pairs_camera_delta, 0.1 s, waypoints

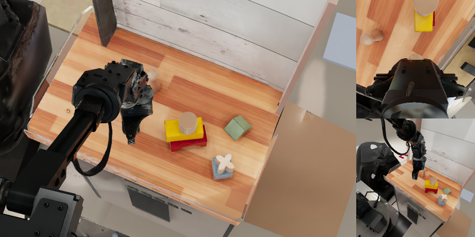R -73 0 834, 0 33 94, 9 94 -33, 28. Camera 867, 0 -34 -94

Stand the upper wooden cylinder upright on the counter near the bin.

position x=-8 y=+4 z=+8 rotation rx=-1.0 ry=-0.6 rz=-1.5 grip=-11
